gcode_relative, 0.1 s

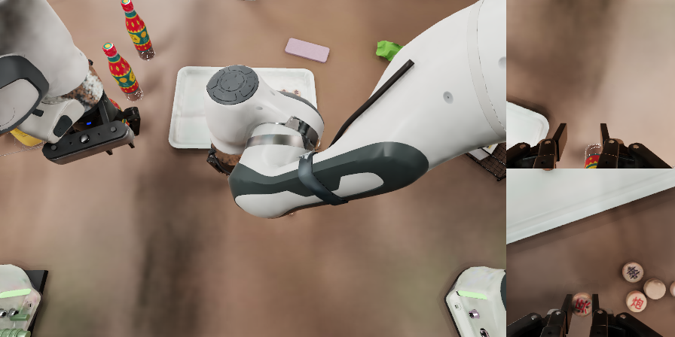R 268 24 44, 1 2 -100, -32 -95 -2, 24. L 293 266 160, 3 2 -100, -37 93 0, 41. Camera 0 0 700, 41 -2 -91, 0 -100 2

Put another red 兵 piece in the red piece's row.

T1 G91 G1 X13.2 Y-3.3 Z0.3 A-0.1 B0.2 C-3.7 S0.4
T2 G91 G1 X-1.6 Y-0.6 Z1.8 A0.1 B0.2 C-0.1 S41.3
